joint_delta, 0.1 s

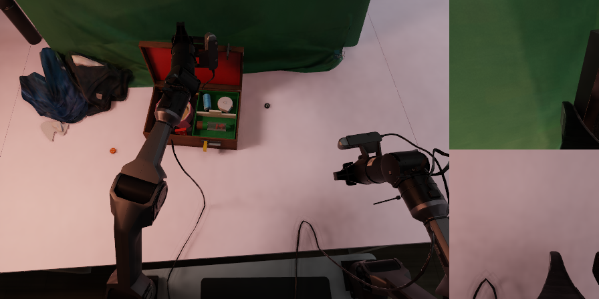R joints 3 68 -51 2 60 -4, 246 -278 166, 30 2 -95, 9 -100 0, 32. L joints -18 126 -124 45 31 46, 625 141 290, 94 4 -33, -34 5 -94, 15. Camera -2 56 903, 42 -1 -91, -7 -100 -2

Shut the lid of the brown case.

R500500500500500500501 L490418601457552541495
